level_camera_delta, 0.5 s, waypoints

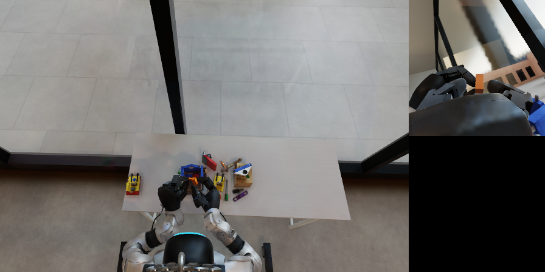R -18 894 254, -66 -54 51, 35 38 86, 31, tips -21 68 129, -22 106 124, -51 43 53. L -55 893 270, 57 27 78, -24 -85 47, 5, tips 19 76 122, 12 81 120, 47 33 51. Camera 1110, 1 89 45, 100 -2 0

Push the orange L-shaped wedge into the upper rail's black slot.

R497500504499500498498t500500500i500500500 L500500500500500500495i500501500
